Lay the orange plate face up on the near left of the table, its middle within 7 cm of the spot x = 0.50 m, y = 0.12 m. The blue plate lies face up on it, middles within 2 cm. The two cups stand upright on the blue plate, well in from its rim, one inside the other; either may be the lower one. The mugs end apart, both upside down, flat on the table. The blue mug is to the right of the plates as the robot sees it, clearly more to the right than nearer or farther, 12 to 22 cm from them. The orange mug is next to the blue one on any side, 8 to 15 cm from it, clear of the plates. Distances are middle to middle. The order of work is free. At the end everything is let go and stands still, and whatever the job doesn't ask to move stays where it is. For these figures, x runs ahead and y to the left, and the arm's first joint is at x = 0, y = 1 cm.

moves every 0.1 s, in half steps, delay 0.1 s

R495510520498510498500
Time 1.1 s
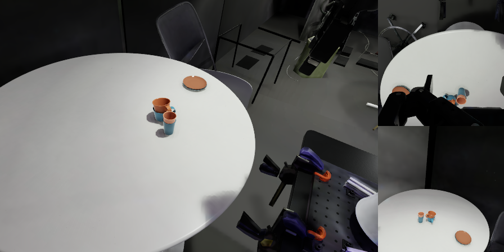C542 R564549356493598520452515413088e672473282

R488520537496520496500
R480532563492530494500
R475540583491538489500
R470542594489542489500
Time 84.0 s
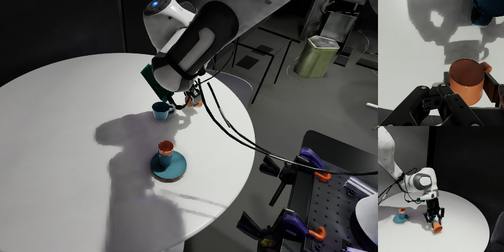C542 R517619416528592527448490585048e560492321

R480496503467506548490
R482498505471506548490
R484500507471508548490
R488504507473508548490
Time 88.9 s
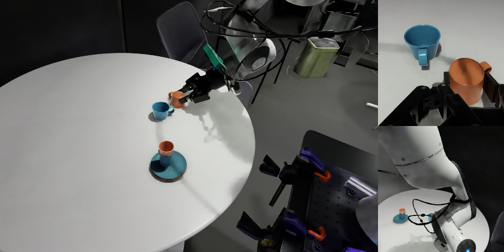C542 R506624424416552482479500598053e593495373

R500474500500500498514
R496444500503498490505
R494420498505498484500
R483414479505494480517
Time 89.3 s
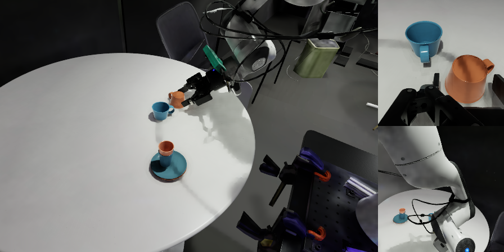C542 R506624424418554482479500598071e592494371

R475418458503490478517
R468438440503488480513
R468460432501486482500
R481476447501490488500
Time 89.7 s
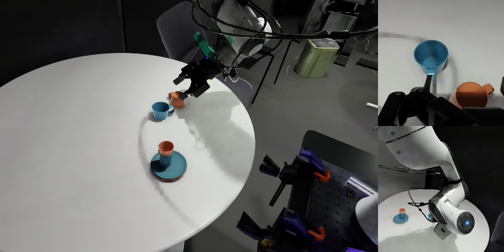C542 R500615419424562480473499596088e590487364

R485486455501490490500
R488490463500492492500
R488488467500492494500
R488486471500492494500
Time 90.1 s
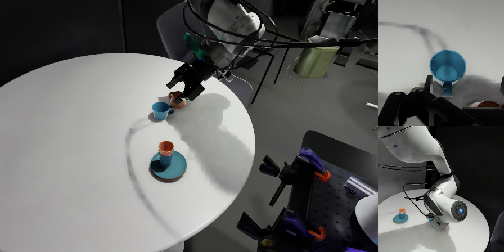C542 R497615412429566476468499595088e587486361

R488484473498494496500
R489484477498496496500
R491484481498496496500
R491484483
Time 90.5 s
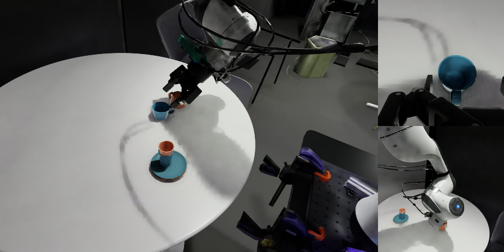C542 R495616408431568474465500594088e586486359

R491484483500496496500
R489484483
R493484488
R494482494
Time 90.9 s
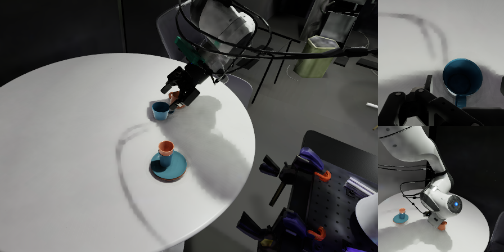C542 R493616406433569473463500593088e585486358

R498482498
R500480500
R500480500
R500480498
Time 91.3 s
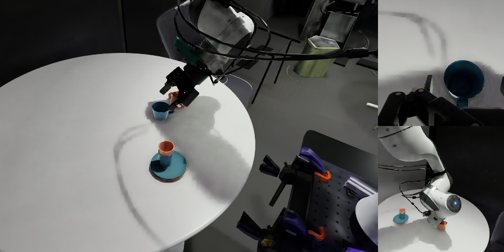C542 R493616405433570473463500593088e585485358

R500482498
R500486498
R502492496
R502496496
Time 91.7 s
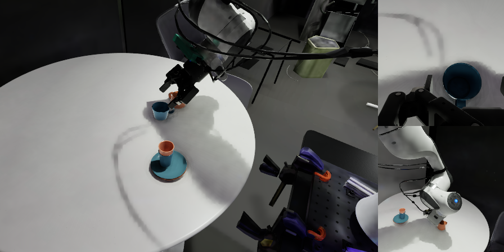C542 R492614406434570473463500593088e585484358

hold
hold
hold
hold
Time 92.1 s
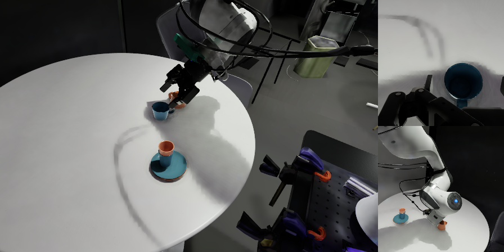C542 R493614405433569473463501593088e586484358

hold
R488524497500506500489
R478548495500514500489
R474558494500514500493
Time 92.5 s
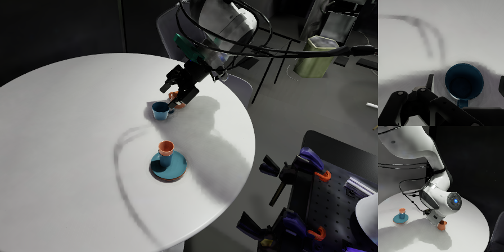C542 R493614405433570474464501593081e586484358

R474562496500510500500
R480548503502506502500
R481532513504504502500
R481520517506502504500
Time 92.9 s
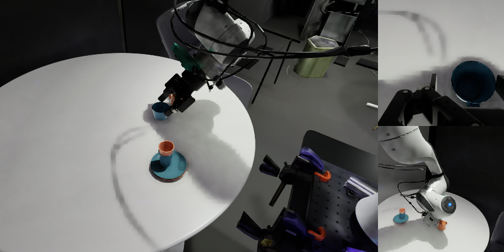C542 R491620402433570475468503595078e584487359

R481516517506502504500
R481514515506502504471
R483516515504502504471
R485516511504502502474
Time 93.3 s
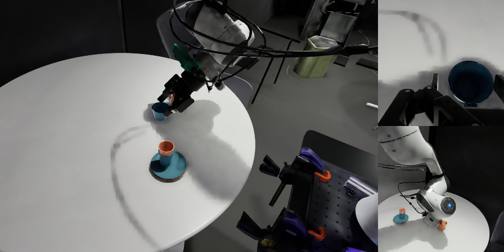C542 R491620403432570476469502595069e584487359

R490514507502500500484
R494512504502500500490
R498512502502500498491
R502494498502498494491
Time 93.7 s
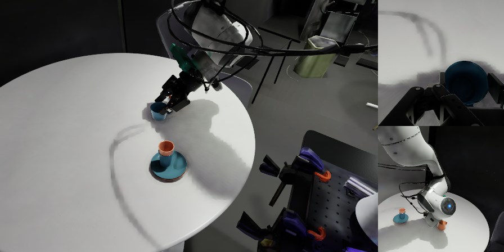C542 R489621404431569477469501595058e583489359

R504474496505498488490
R505472490508494474490
R507470484512494461490
R507470480515492453490
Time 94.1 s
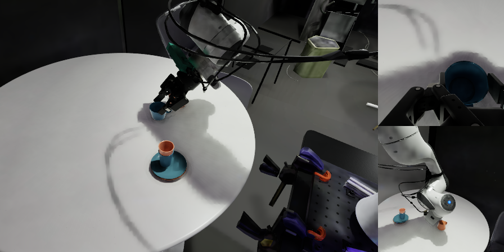C542 R488621404436573478467499594058e581488357

R507472476515494451490
R509474477515494451490
R513476481517496451490
R515478483519496451490
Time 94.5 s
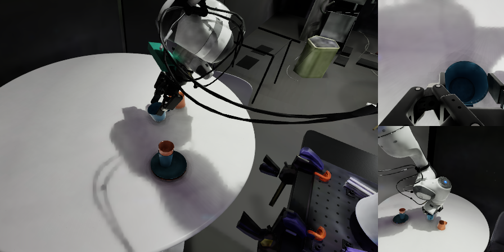C542 R487620401456588482461499592058e575486348

R517480485519496451490
R517482483519496451490
R519484483517496449490
R521490487517496447490
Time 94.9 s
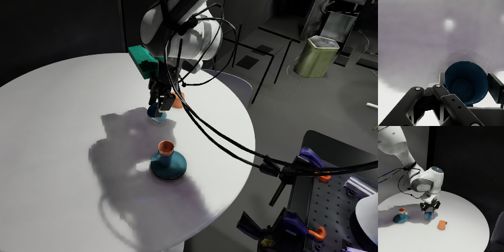C542 R487619397479597493456497590058e569486337

R521496491519498447490
R520500495521498447490
R522500497523498447490
R522500501525498447490
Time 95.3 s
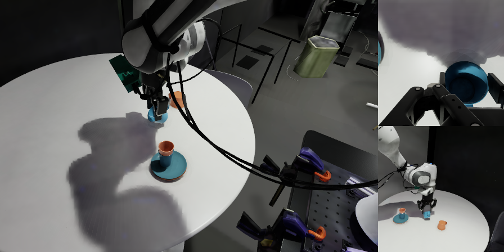C542 R487619393502600502451499587058e563490329

R522498503527498448490
R522496505529498448490
R522496507531498448490
R521502513529500454490
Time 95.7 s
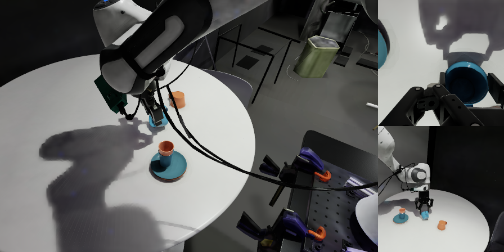C542 R488621390525596515446500584058e557498322

R519508519526502462490
R518512525522506469490
R520512529518508475490
R522510529511508483490
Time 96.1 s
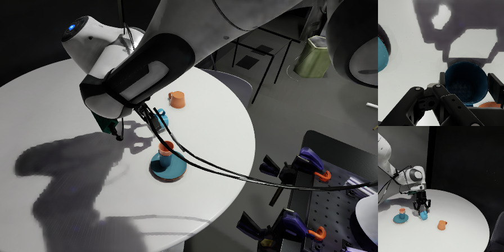C542 R488624388539588526444500583058e552507317

R522506529509508487490
R524506528507508490490
R524506526506510492490
R525506524504510494514
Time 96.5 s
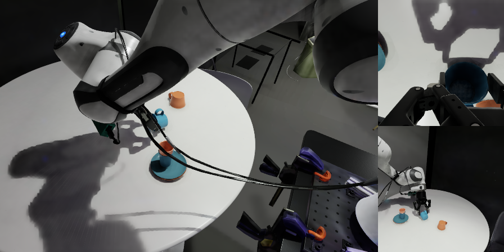C542 R488624389542586528443501582058e551510317

R525506524504510494507
R527506524498508504507
R523500523491508515500
R517490519480508531500
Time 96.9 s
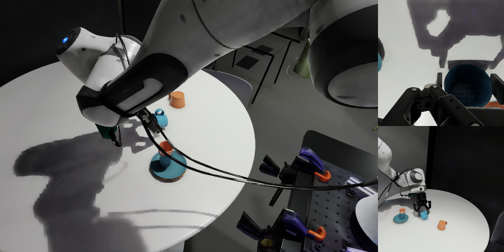C542 R489627390543586529444500583064e551511318

R518482507471506540500
R522472493463504544500
R525466484461504546500
R526464476459502548500
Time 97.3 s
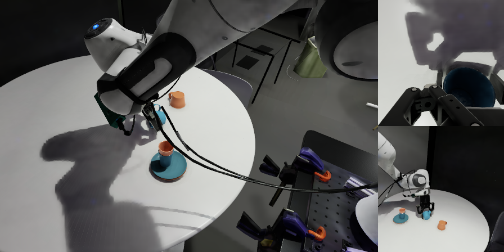C542 R488630395527594521446497584064e553506323

R526466472461502548500
R528466470461500550500
R528466472463500548500
R526466474463498548500
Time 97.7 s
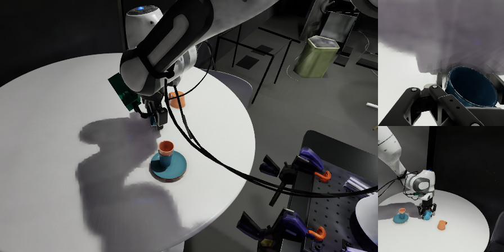C542 R488630395503600504447499585064e560496331

R524464475465498548500
R522464475467498550500
R519464477469498550500
R521466479469498548500
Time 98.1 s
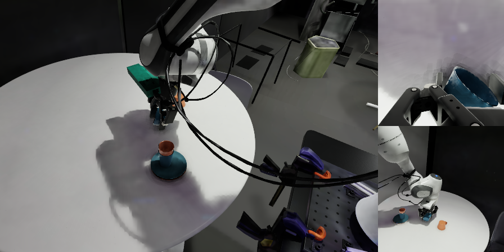C542 R489630395479597487448500585064e568491343

R521468481471496546500
R519470483471496546500
R515470481471496546500
R513474479469496548500
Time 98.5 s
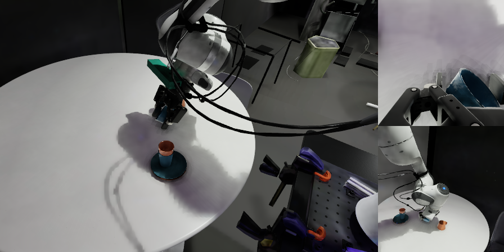C542 R490629395456586474448500586065e577490355

R509478481469496548500
R507480482471496546500
R503480484473496544500
R497480486482496533500
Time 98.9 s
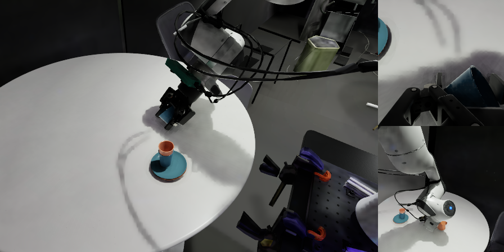C542 R493629394439570462448501586065e585493366

R491478487489496521500
R489478487493496512500
R489478485496496506500
R491478485498496506500
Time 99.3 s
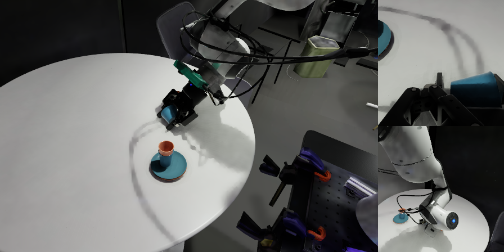C542 R493629394433561459448501586065e589496370

R495478486498496504500
R499482490
R502484494
R504488496
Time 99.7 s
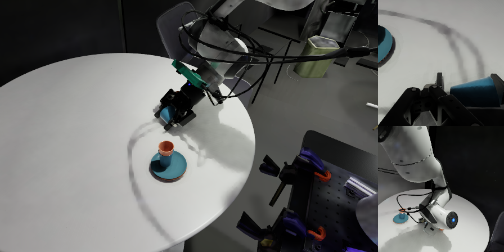C542 R491628393432560457447501585065e589496370

R506490498
R506492498
R508494498
R508498496
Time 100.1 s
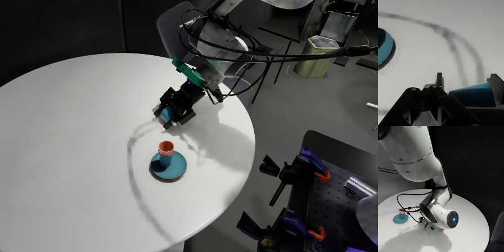C542 R491626393432559457447500585065e589496370

R508500495
R506502494
R504502496
hold
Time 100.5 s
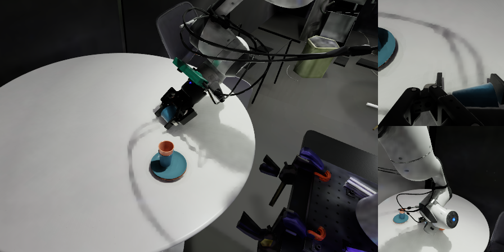C542 R492626393432559457447501585065e589495370

hold
hold
hold
R500484502500500500523
R500466502500500500523
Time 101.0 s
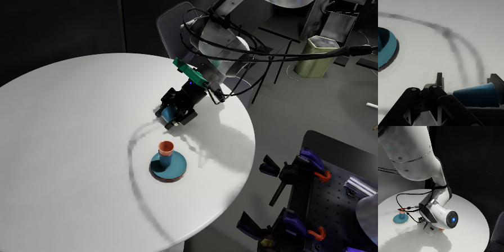C542 R492626392432560457447501585066e590494370

R500436502500500500520
R502412500500498498511
R504416498503490490500
R510430497505484482500
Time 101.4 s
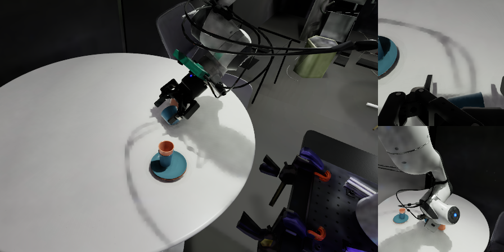C542 R491618393432559457446498584088e591490367

R514458497508474474500
R514484497512468469500
R510500501514464467500
R502508506518464467500
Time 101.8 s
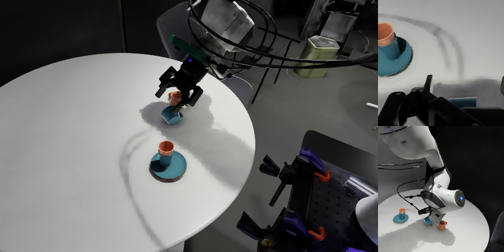C542 R494611393442566452436500577088e592485363

R497510510520464467500
R497508512522464469500
R497508516522464471500
R497508518524464471500
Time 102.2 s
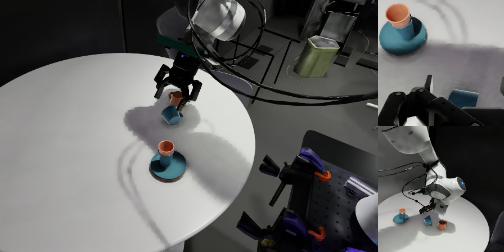C542 R496610392464579450421503561088e587484359

R497510520526462474500
R495512520526462474500
R493512518528462476500
R491514519529462478500
